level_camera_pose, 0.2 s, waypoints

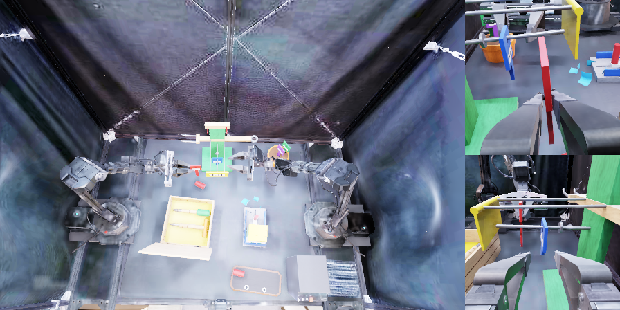R 43 1075 467, -99 10 7, 7 -1 100, 29. L -121 1069 428, 100 8 2, 2 0 -100, 4. Camera 1229, 5 91 42, 100 -5 0
R511769367401510507507499600029 L470767357600508502502500400004

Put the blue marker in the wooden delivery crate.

R508769367401509507507499600030 L470767357600509502502500400000
